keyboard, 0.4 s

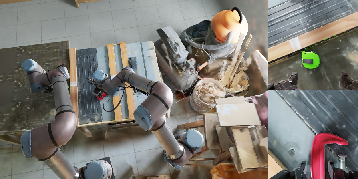R -219 1498 562, 1 100 0, -82 1 57, 47. L -569 1362 567, 8 100 1, -24 3 -97, 88. Camera 1512, 0 93 37, 100 0 0

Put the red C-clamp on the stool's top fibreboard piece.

R> r3 w1 x47 L> d3 f50 w21 k2 q4 l2
